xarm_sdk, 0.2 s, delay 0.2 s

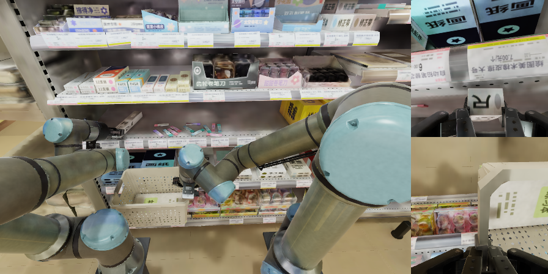R 234 73 671, 40 11 -91, 1 99 12, 4. L 429 391 845, 82 -17 -54, 21 98 0, 37. Camera -329 15 1316, 83 -3 -56, -4 -100 -1
right.set_servo_cartesian([234.1, 73.1, 671.5, 172.4, 23.5, 176.6])
right.set_gripper_position(43)
left.set_servo_cartesian([429.0, 391.3, 845.1, -179.9, 57.1, 168.1])
left.set_gripper_position(356)

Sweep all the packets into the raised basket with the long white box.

right.set_servo_cartesian([249.3, 66.5, 688.0, 172.4, 23.6, 176.7])
right.set_gripper_position(5)
left.set_servo_cartesian([425.0, 364.6, 844.3, -179.8, 56.9, 161.8])
left.set_gripper_position(0)
